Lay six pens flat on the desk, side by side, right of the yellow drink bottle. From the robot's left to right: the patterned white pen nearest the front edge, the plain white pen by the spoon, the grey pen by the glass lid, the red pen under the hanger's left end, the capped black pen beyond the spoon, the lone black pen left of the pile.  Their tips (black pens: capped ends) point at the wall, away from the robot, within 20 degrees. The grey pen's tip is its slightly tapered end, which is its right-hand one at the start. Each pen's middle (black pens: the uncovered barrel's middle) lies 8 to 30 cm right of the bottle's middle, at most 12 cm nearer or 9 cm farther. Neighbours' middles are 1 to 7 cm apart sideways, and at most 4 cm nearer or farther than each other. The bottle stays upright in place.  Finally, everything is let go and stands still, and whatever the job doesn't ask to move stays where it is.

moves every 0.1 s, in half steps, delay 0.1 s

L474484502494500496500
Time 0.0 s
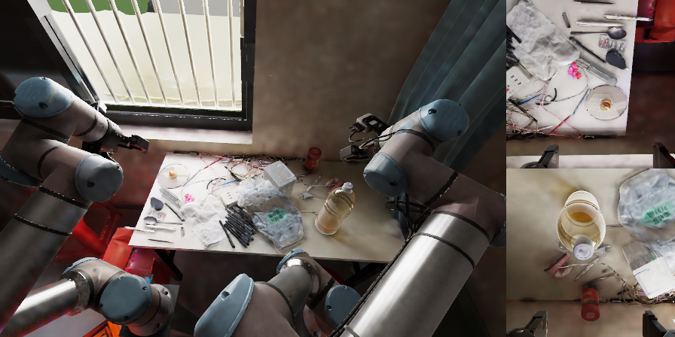C550 R586628367499588548400497505087 L408628376503589545400500507087

L448468503488502492500
L410444505480502484500
L382426508474504480500
L362412510470504476500
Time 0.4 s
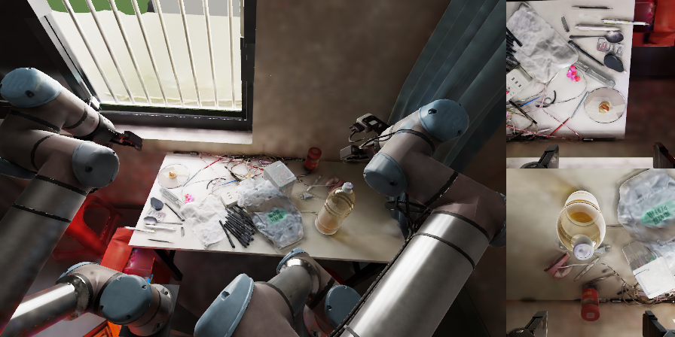C550 R586628367499588548400497505087 L403625376506591541400503508087

L350404510468504475500
L382426508474504480500
L380424508474504478500
L376422508474504478500
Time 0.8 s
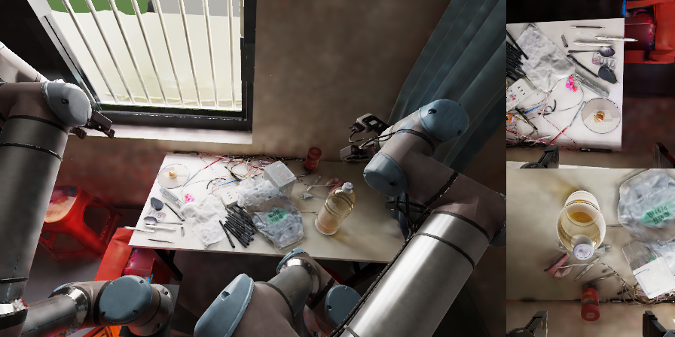C550 R586628367499588548400497505087 L387615377515595529401513509087

L364414510470504476500
L352406510468504475500
L356412508468504475500
L366418508472504476500
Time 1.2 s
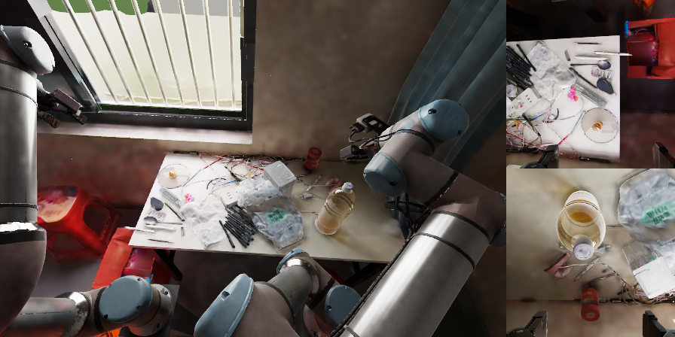C550 R586628367499588548400497505087 L371605379524596516403523508087

L388434506476502480500
L408446503480502484500
L438464501486502490500
L462478501492500494500
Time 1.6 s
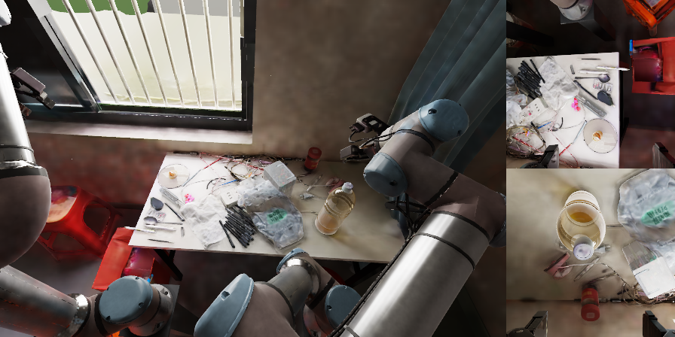C550 R586628367499588548400497505087 L357596380532594506405532506087

L480490500
L490496500
L494498500
hold
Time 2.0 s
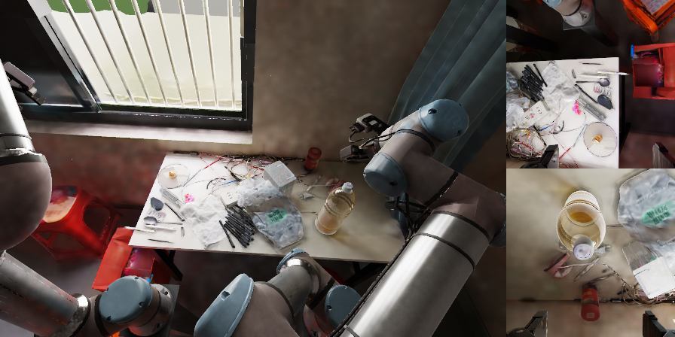C550 R586628367499588548400497505087 L354594380534594503406534506087

hold
hold
hold
R472480496496516504460
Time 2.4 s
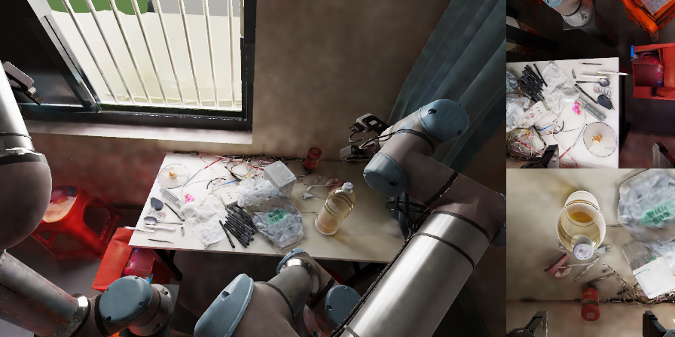C550 R586628367499588548400497505087 L353594380534594503406534506087

R444460495492532508460
R418440493488546512460
R400428492486556514490
R392422490486560514460
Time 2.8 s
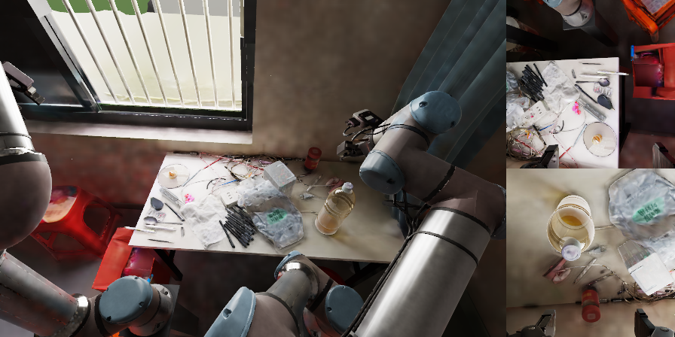C550 R580624367501589545401494515068 L353594380534594503406534505087

R386418490486564514460
R412436491490550510474
R440454493492534506474
R466474497496520504483
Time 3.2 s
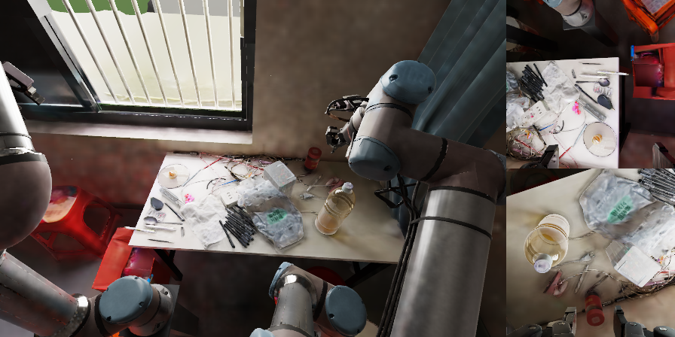C550 R568615365506592539408490539031 L353594380534594503406534505087

R484486498498510502500
R492492500
R496496500
hold
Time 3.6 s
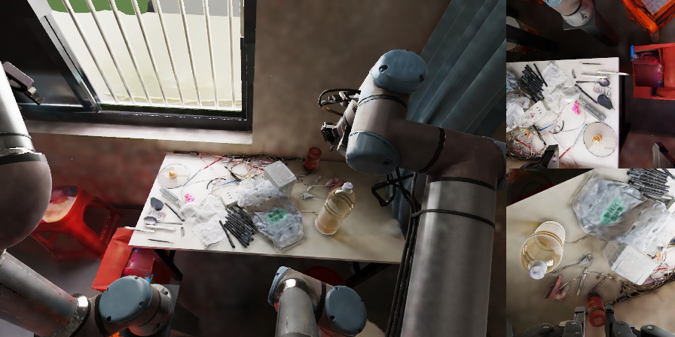C550 R565613365507593537411489545021 L353594380534594503406534505087

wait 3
R500500502
R496502508500502502500
R490506516498504504500
R482510526498506506500
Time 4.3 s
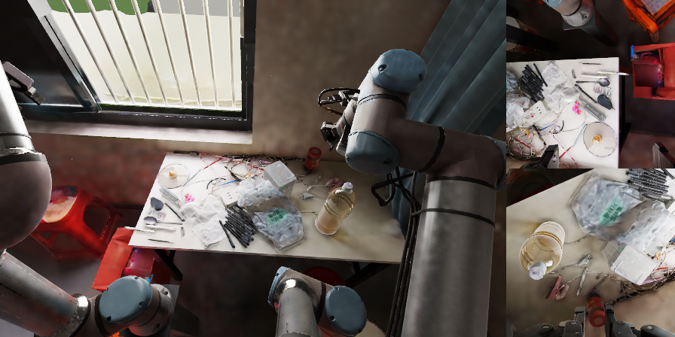C550 R564613365507593537412489545021 L353594380534594503406534505087

R475514538498510510500
R465520551498514512500
R453526563496518516500
R439534573494522518500
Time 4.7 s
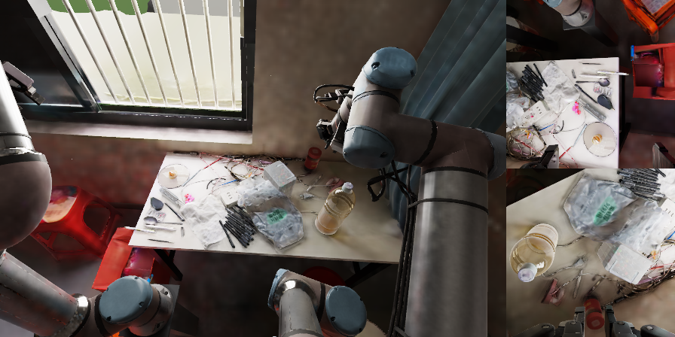C550 R562615369505593536414486549021 L353594380534594503406534505087

R425540581492524518500
R411550587492526520500
R395558592490530520500
R379568592488532522500
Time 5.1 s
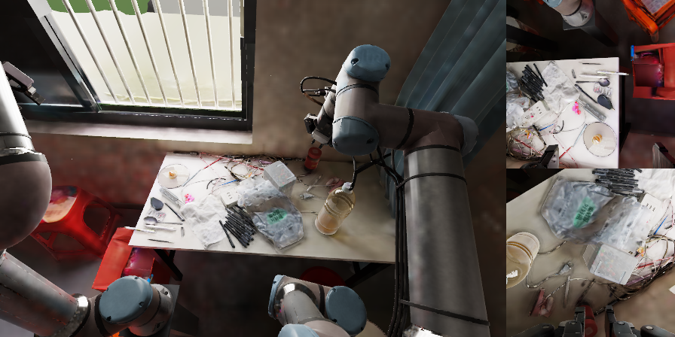C550 R553620379501595533420481557021 L353594380534594503406534505087

R361576592486534522500
R345586589486536522500
R327596585484538520500
R311608575484540518500
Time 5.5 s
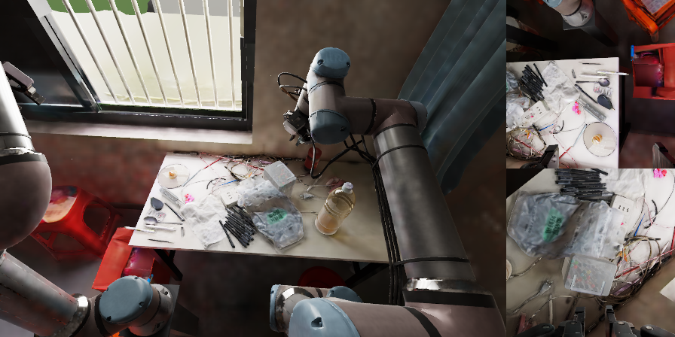C550 R538628390497596528431478569021 L353594380534594503406534505087

R297618565482542516500
R283628552480542516500
R273636536480544514500
R322606521484534510500
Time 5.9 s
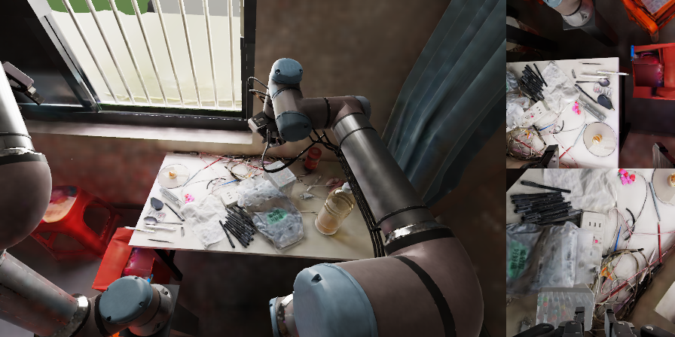C550 R514642398494598521445479581021 L353594380534594503406534505087

R316612509484534508500
R310620495484534506500
R290636479484538506500
R332610479488530504500
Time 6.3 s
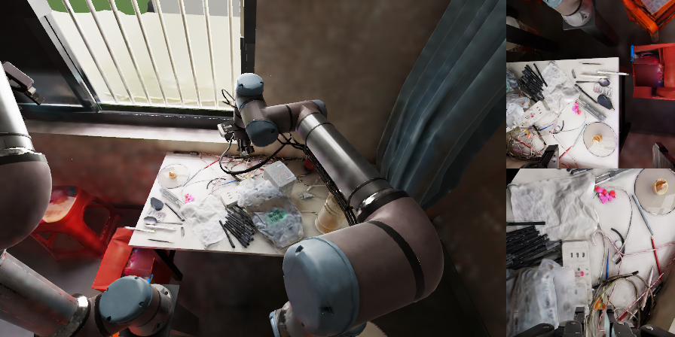C550 R491656400492599515459483590021 L353594380534594503406534505087

R321620465488532502500
R317628451486532500500
R301644433486536500500
R343616443488528500500
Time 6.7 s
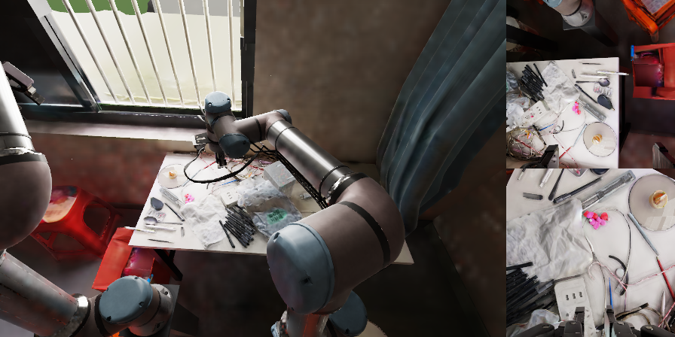C550 R469671396493599510472488595021 L353594380534594503406534505087

R341622429490530498500
R341626419490530498500
R334638403490532496500
R332644391490532496500
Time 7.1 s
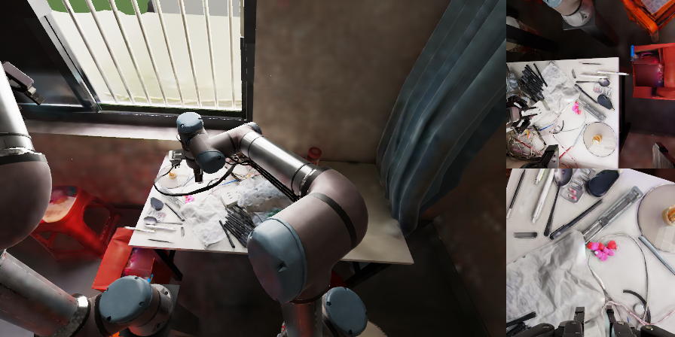C550 R449686388495600506485493599021 L353594380534594503406534505087

R340644383490532496500
R354640378492530496500
R370630382492528494500
R388618388494526494500
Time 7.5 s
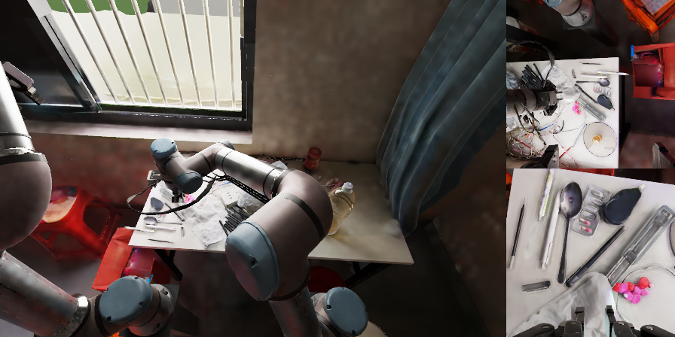C550 R429703374497600503498497600021 L353594380534594503406534505087

R404604398496522494500
R423588411496518496500
R441570429498514496500
R459552449498510498500
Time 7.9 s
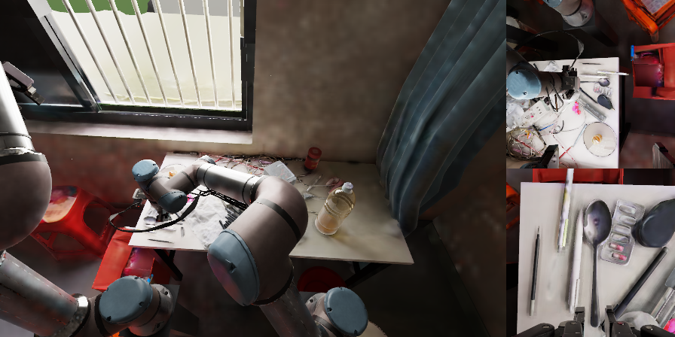C550 R417716362499600500508500600021 L353594380534594503406534505087

R473532468500508498500
R486520482
R492510492
R496504496
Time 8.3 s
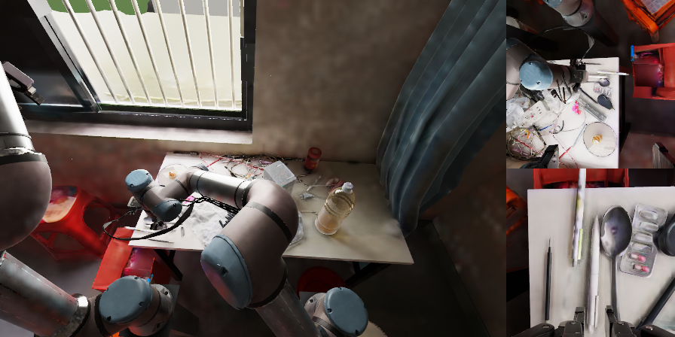C550 R413721357501600500511500599021 L353594380534594503406534505087

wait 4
R500504502
R502504502
R504506502
R506508502
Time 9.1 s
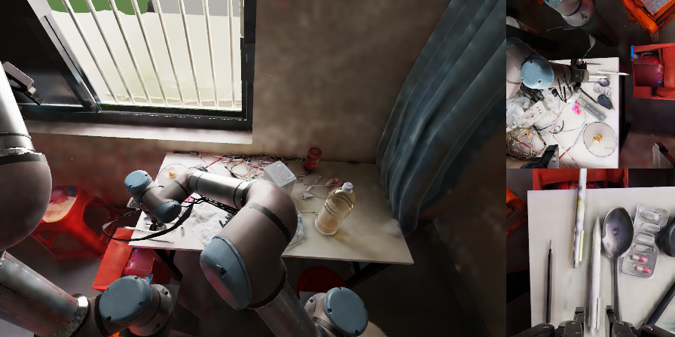C550 R413721356500600500512500599021 L353594380534594503406534505087

R506508500498502500500
R508510500
R508510500
R508510500
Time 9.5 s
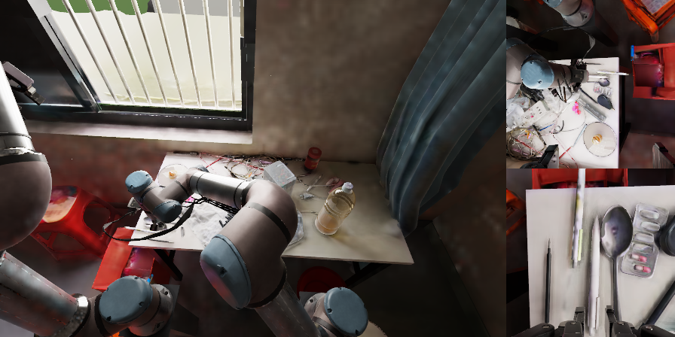C550 R413722357500600500512500599021 L353594380534594503406534505087

R508510500500504500500
R508510500
R508510500
R508508502
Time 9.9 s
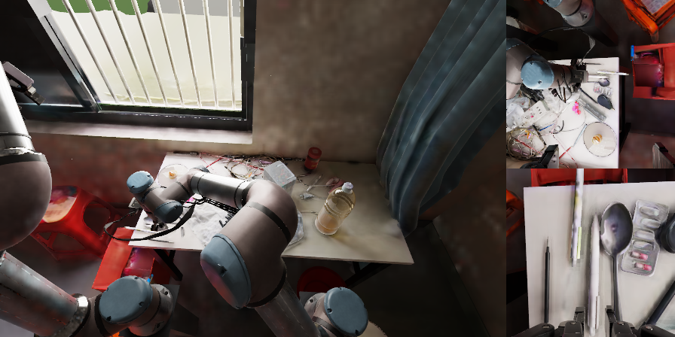C550 R414723357500600500513500599021 L353594380534594503406534505087

R506508502
R506508502
R504508500
R504510500
